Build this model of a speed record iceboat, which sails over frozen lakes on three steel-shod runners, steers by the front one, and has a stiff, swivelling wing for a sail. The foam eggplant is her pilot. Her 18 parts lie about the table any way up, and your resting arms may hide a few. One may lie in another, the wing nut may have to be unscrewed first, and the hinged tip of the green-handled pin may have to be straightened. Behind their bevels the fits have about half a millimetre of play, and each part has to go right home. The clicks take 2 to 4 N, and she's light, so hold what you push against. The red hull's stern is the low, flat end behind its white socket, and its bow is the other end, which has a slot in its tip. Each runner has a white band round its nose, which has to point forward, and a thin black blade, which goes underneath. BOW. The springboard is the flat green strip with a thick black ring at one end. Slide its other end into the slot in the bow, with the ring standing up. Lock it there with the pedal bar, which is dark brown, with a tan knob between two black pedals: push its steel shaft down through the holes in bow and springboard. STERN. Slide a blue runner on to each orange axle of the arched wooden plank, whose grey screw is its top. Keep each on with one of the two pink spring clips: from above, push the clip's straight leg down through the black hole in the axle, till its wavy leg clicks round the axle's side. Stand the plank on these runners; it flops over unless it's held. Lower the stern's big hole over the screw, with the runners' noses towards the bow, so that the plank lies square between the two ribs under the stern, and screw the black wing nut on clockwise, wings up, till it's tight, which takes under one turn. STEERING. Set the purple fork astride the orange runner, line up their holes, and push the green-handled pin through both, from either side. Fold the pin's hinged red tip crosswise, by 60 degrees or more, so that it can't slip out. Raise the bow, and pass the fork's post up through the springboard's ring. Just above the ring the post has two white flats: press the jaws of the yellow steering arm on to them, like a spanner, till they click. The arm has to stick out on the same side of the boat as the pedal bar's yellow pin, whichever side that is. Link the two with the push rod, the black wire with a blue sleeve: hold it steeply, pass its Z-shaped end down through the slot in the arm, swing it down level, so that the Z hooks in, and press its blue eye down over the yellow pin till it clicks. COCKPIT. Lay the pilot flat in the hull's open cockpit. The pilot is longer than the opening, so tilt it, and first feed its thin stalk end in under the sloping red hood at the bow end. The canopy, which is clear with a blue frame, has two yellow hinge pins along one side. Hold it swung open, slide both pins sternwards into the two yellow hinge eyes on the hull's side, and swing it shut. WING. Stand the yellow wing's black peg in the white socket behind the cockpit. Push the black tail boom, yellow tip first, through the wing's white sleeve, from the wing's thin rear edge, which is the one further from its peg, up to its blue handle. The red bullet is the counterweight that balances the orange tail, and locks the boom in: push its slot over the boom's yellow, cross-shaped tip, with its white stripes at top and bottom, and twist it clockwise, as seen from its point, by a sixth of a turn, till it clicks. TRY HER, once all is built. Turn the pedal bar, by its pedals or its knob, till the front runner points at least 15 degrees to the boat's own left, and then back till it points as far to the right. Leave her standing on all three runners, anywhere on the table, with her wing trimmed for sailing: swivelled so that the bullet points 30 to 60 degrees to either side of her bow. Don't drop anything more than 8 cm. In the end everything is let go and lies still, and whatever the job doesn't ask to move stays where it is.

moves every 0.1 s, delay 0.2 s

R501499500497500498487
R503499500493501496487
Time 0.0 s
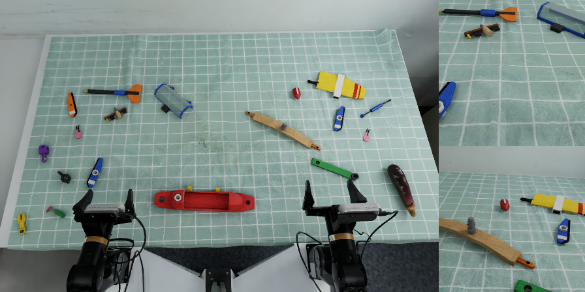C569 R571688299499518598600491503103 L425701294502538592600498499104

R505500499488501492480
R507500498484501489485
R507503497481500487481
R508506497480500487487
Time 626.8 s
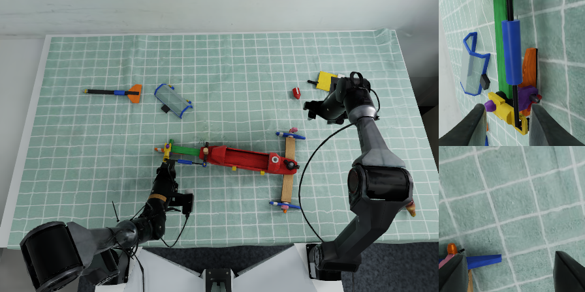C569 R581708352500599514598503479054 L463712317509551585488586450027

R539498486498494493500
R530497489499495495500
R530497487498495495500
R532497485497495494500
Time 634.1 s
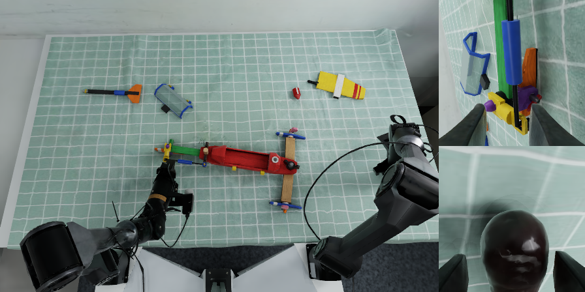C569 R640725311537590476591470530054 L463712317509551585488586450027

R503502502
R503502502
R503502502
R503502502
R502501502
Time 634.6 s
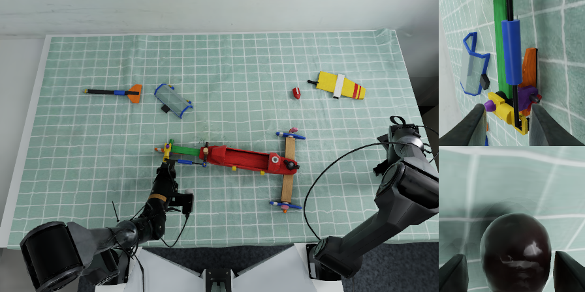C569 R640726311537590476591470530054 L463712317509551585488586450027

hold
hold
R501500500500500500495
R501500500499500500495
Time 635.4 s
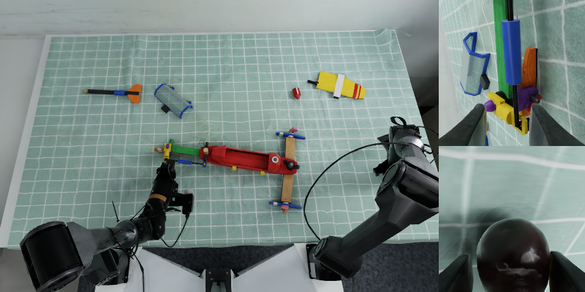C569 R641727311537590477591470529046 L463712317509551585488586450027

R501499502501500500494
R500499502500500500494
R500499501500500500494
R499500501500500500495
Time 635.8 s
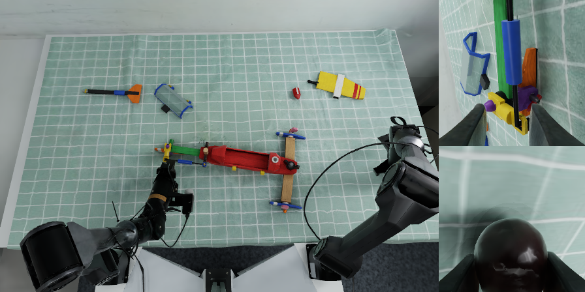C569 R641726311538590477591469529040 L463712317509551585488586450027

R499500500500500500495
R499500500500500500507
hold
hold
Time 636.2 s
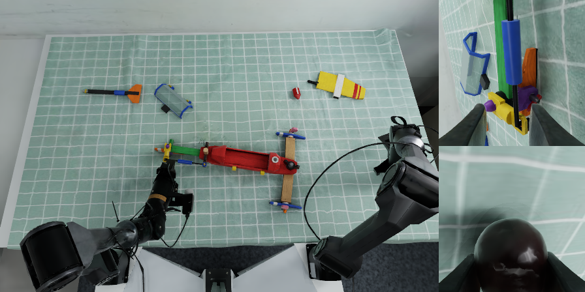C569 R641726311538590477591469529039 L463712317509551585488586450027

hold
R499496499
R500493499
R500489499
R499486499
R499488500
R499491500
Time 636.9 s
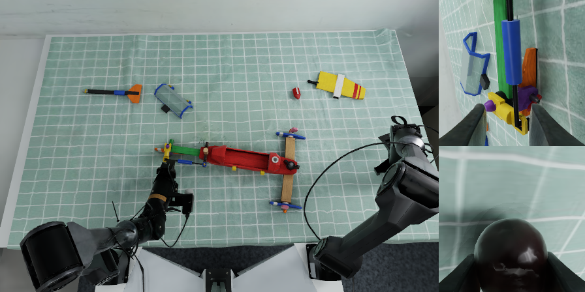C569 R641725311538590477591469529039 L463712317509551585488586450027

R499494500
R499495500
R499495500
R499495500
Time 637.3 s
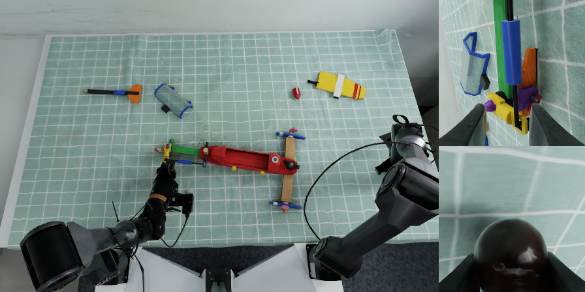C569 R641724311538590477591469528039 L463712317509551585488586450027

R500495500
R500497500
hold
hold
hold
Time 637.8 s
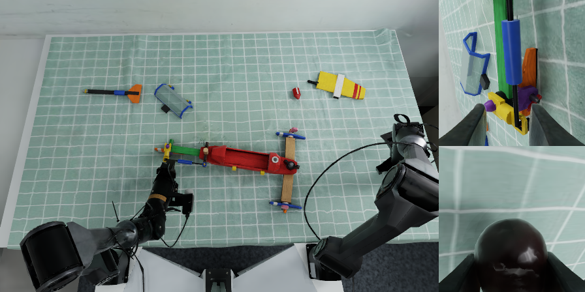C569 R641723311538590477591469528039 L463712317509551585488586450027

R492494507503501500500 L502493498500499496507
R484488514506502499500 L503487495500498492507
R476483520510504499500 L506481493500497488509
R471481522512506499500 L509479493501497485506
R469481522512506500500 L511478493501498485500
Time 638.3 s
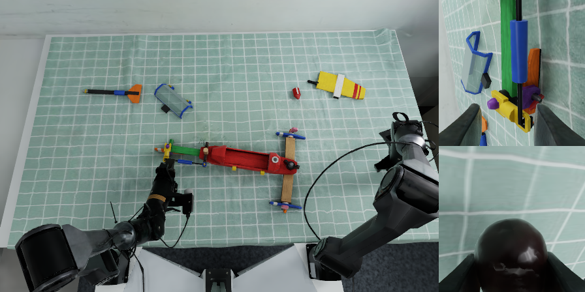C569 R637719315538591482591467526039 L463709315511551585495586449036

R467482520512507501500 L515478494500498483508
R466483519512507501500 L517478495500498483508
R465483518513507501500 L519478496500497482500
R464484517513507502500 L521478497500497482506
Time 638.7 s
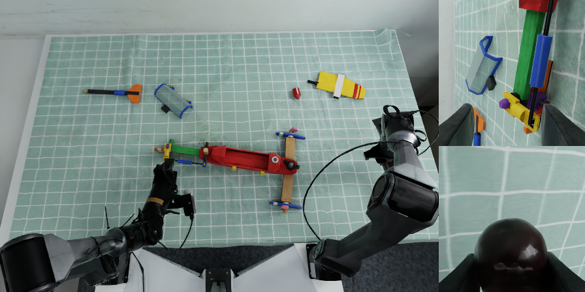C569 R628713321538592491592464517039 L465705313515549586508586450044

R463485515512507503500 L522478497500497482506
R462487512511507504500 L522478498500497482500
R461487510511507505500 L523478499500497482500
R460488508511507506500 L525477499500497481500
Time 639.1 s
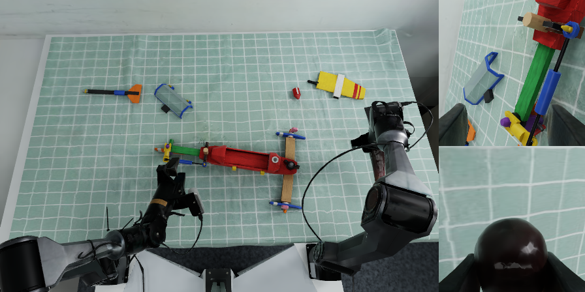C569 R614705329536593504593464505039 L472700312521547586526582449051

R460488507511507507500 L526477499499497481500
R459489505510507507500 L527479499499497482500
R458490504510507508500 L528481500499497483500
R459491503510507508500 L528483500499498483500
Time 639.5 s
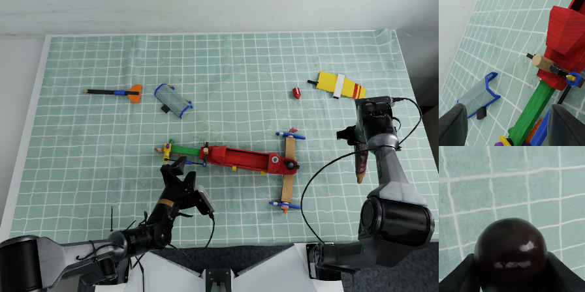C569 R601699333530594515595470494039 L479694311527544586542574448051

R458492501509507509500 L530485499498498483500
R458492499509507510500 L531485499498498483500
R458492498509507510500 L533485499499498484500
R457494497508506511500 L534486499499498484500
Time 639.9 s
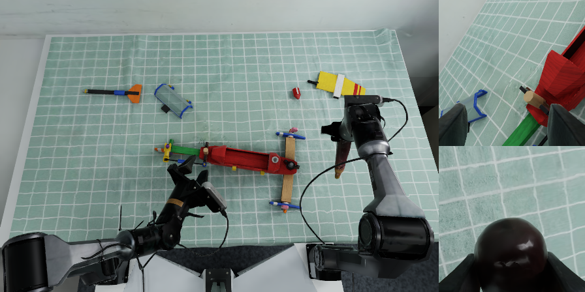C569 R587695334523594524597480485039 L488692310532542585557564448051

R457495496508506512500 L535486498499498484500
R457495496508506512500 L536487498499498483500
R457496494508506513500 L537488497498499483500
R456498493508506514500 L537490497498499483500
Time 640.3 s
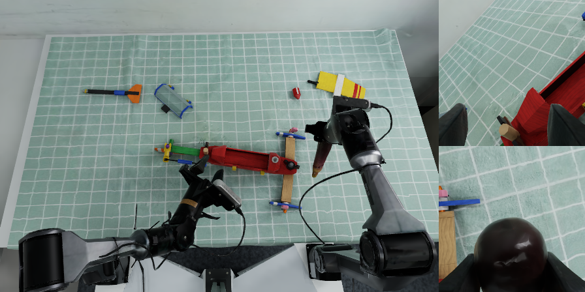C569 R574692332514594530597492479039 L497690310535539585567553448051

R457499493507506514500 L537491497498499484500
R458503491506506515500 L538493497498499484500
R458506490505506515500 L539495496498499483500
R459508489504505515500 L538496496498499483500
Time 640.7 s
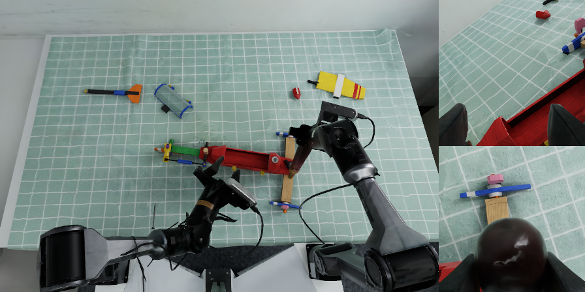C569 R560690329503593536596507474039 L508689309540537584576539447051

R465510490503505514500 L541499495497499482500
R472511491502504512500 L542500495497499482500
R479511493502504509500 L537500496498500484500
R487507497502503505500 L531501497498500486500
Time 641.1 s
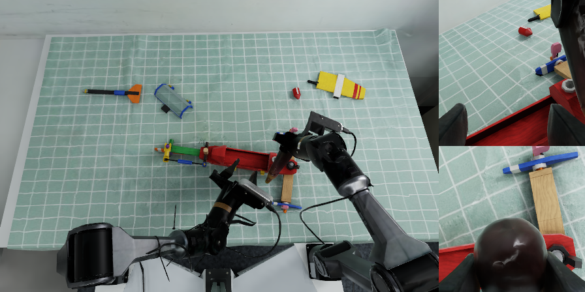C569 R548692324491592539592522469039 L520691308544533584582522448051

R494504501502502503500 L526501499499500488500
R498502502 L523500499499500490500
R499502503 L520498499500500491500
R499503502 L518497499500501493500
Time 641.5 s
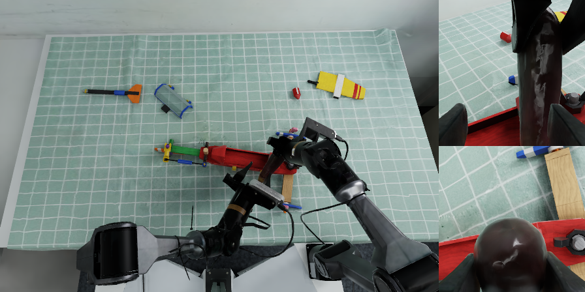C569 R544694322487591540590527467039 L530696307547531583585508449051

R500503502 L515495499501501494500
R500502502 L513495501501501495500
L511495504501501496500
L511495505502501497500
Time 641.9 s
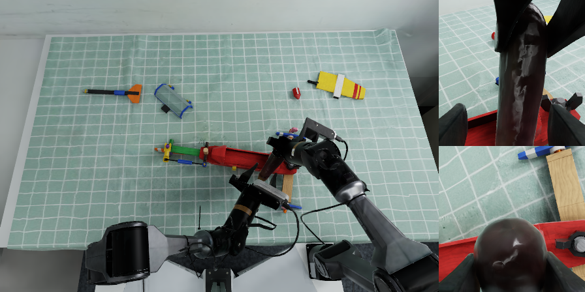C569 R543694323487590541590528467039 L533697307548530582586502449051

L511495506502501498500
L509495505
L507494503
L505494501
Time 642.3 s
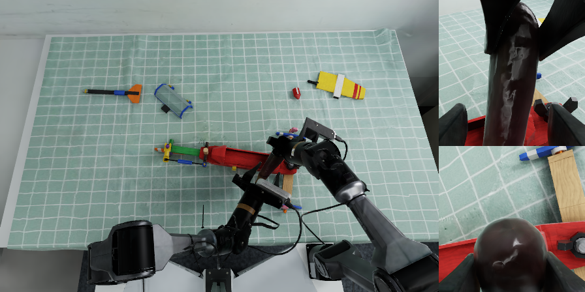C569 R543694323486590541590529467039 L535698309549529582586501449051

L505494501
L505494501
L504495500
L502497500
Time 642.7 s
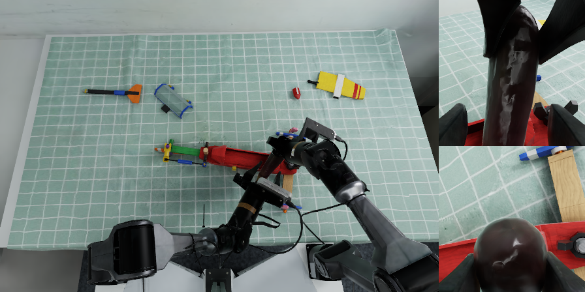C569 R543694323486590541590529467039 L536697309549528582586501448051

hold
hold
hold
L502500504501501500500
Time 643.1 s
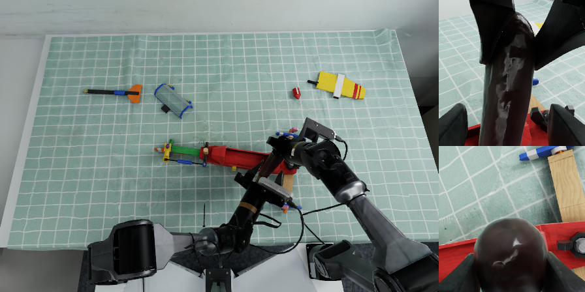C569 R543694323486590541590529467039 L537696309550527582585501448051

L504501507503502500500
L506502512504503500500
L507503513504503499500
L507503512504502499500
L505502507
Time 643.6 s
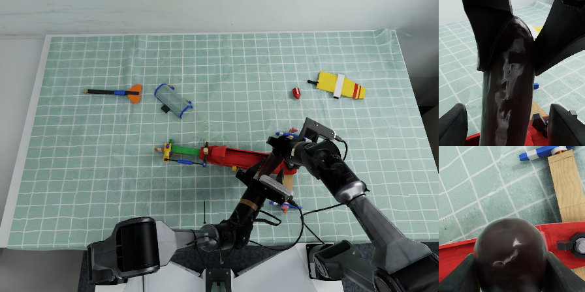C569 R543694323486590541590529467039 L538697312552525582584503446051

L504500506
L503499507
L504500508
L504501507
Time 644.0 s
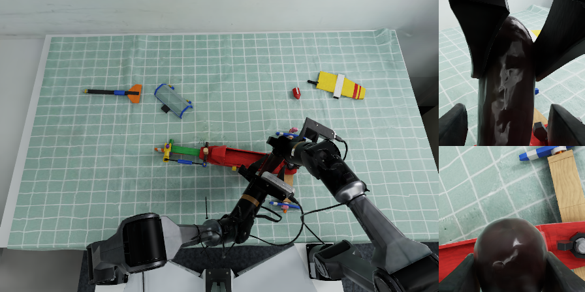C569 R543694323486590541590529467039 L540697315553522581583505444051

L504502506
L504502505
L502501504
L501501502
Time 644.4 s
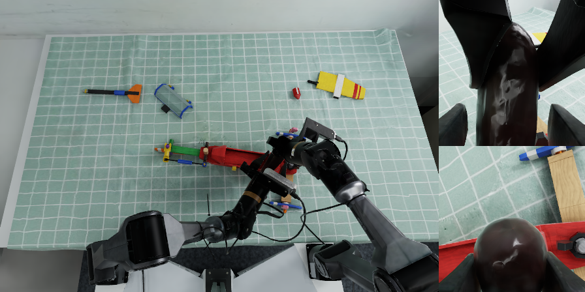C569 R543694323486590541590529467039 L541698317553522582583504445051

hold
hold
L499501500500501499495
L499500500500501499495
L499501500499500500494
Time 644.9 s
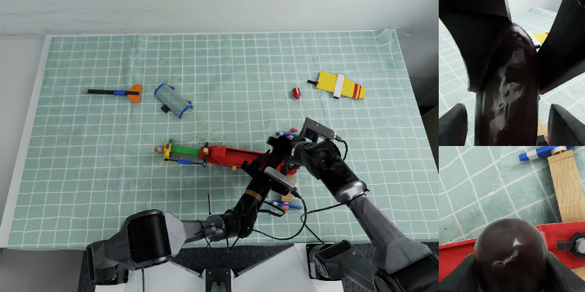C569 R543694323486590541590529467039 L542698318553522582583504444050

L498502500499500500494
L498502499500500501494
L498502499500500501494
L499501499500500500494
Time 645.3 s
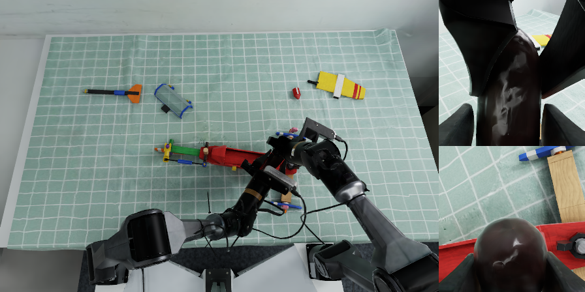C569 R544694323487590541590528467039 L542698318554522582583504444041

L499501499500500500494
L499501499500500500494
L500501499500500500495
L500501499500500500507
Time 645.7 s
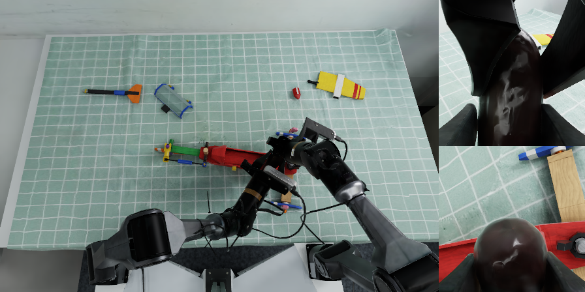C569 R543694323487590541590528467039 L542698318554522582583504444038

hold
hold
hold
hold
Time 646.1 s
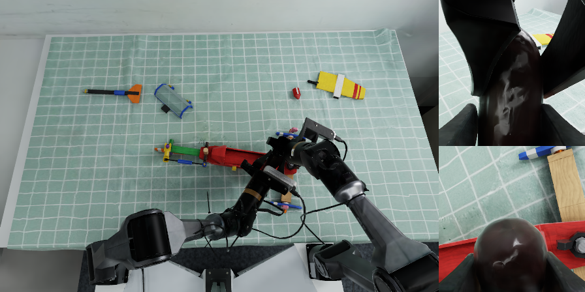C569 R543694323487590541590528467039 L542698318554522582583504444038

R500500500500500500517
R500500500500500500517
R500500500500500500509
L501498501
L501498501
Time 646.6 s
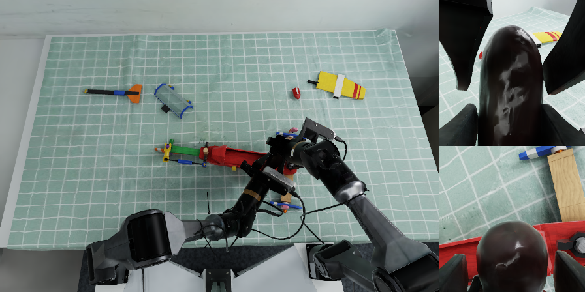C569 R543694323487590541590528467055 L541698318554522581583504444038

L501498501
L500498501
L501498501
hold
L500498501
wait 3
R501495498 L492501509498502502500
R502490496 L484504518497504504500
R503481491500499501500 L472506520495507505500
R503473488 L462505518494508505500
R504469485499499502500 L458504514493509505500
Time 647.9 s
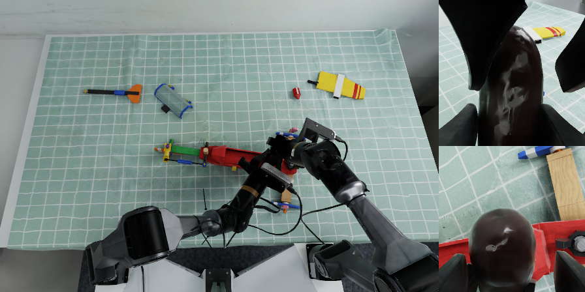C569 R543693322487590541590528467055 L539700321555526579581504442038

R503469481498497505500 L458505504493509504500
R502470476497495509500 L458507495493509504500
R500470473497493511500 L457508490493509503500
R498479480498495508500 L471506491495506502500
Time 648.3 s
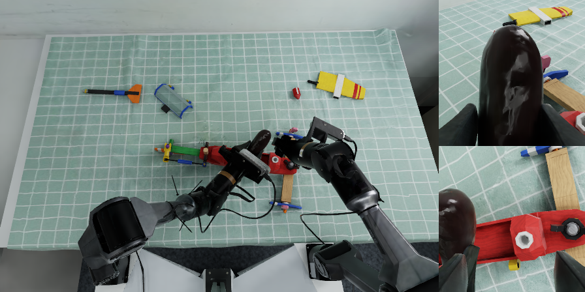C569 R545683317482590540590532470055 L523701325561536571575503434038

R495485482498494509500 L475506484495507500500
R493489481499493512500 L474506476494508499500
R492490479499491513500 L471507471493509498500
R487496477500489515500 L482501464495510494500
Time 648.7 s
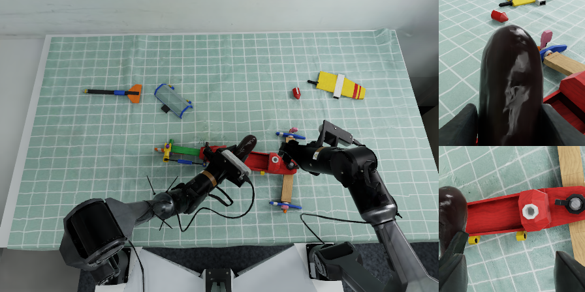C569 R545677312471588537588539474055 L515703322565540564570499429038

R483501477500488517500 L494495459496512489500
R485503483500491514500 L501492467498510488500
R481506485501490515500 L512484469500509485500
R479508486502490515500 L518480470502509484500
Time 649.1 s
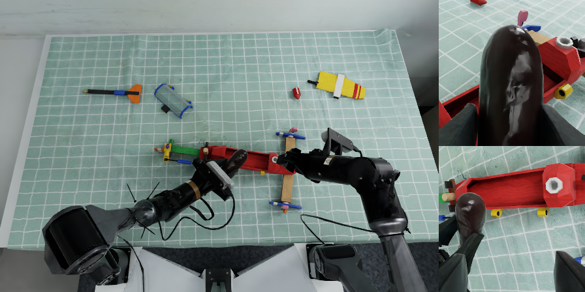C569 R541676305452581533582555484055 L509704310575539553561489422038

R480507487502491514500 L517481475502507486500
R480508489502492512500 L513486481502505489500
R482509491501493510500 L509493486501504493500
R484509492501495509500 L505496489500502494500
